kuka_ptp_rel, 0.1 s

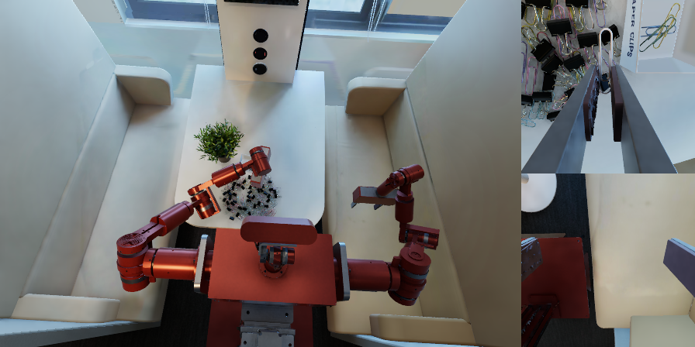R joints 141 -57 -100 -101 50 140 25, 331 -419 90, 4 0 -100, -2 -100 0, 94. L joints -136 -112 149 -70 -25 99 -144, 461 29 67, 16 -12 -98, 96 -20 19, 9. Camera -105 40 1201, 46 0 -89, 5 -100 2

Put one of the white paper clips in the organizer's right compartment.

L: PTP_REL {A1 -1.13, A2 -0.33, A3 -1.00, A4 3.57, A5 0.18, A6 -3.04, A7 1.35}
L: GRIP(0.0)
